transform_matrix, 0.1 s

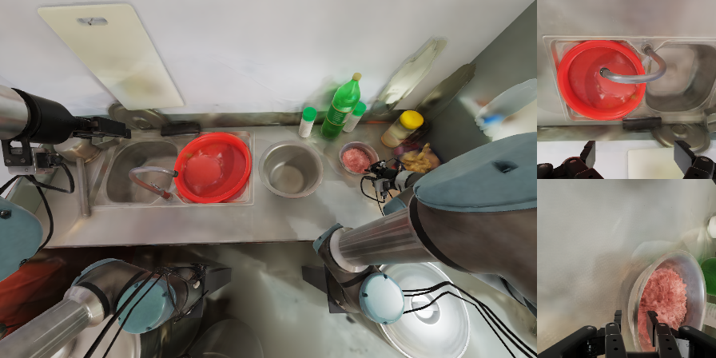R 436 -469 60, 56 15 -82, 79 21 58, 32. L 381 360 430, 48 0 -88, 0 100 0, 87. Camera 102 -9 776, 41 -1 -91, -2 -100 0
right matrix: -0.257 0.789 0.557 0.436 0.966 0.211 0.147 -0.469 -0.001 0.577 -0.817 0.060; gripper: 0.032
left matrix: -0.879 -0.003 0.476 0.381 -0.002 1.000 0.004 0.360 -0.476 0.003 -0.879 0.430; gripper: 0.087

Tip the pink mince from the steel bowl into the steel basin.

right matrix: -0.257 0.788 0.560 0.447 0.966 0.212 0.145 -0.467 -0.005 0.578 -0.816 0.046
